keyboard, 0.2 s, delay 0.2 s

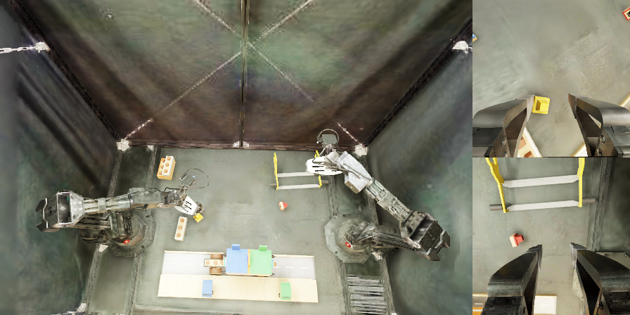R 322 988 420, -2 97 25, 100 2 2, 31. L -166 1144 326, 51 85 15, 76 -36 -54, 46. Camera 1240, 0 90 44, 100 0 0

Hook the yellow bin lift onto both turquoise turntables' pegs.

R> d19 w23 i1 x5 L> a5 f2 w16 k3 q3 j3
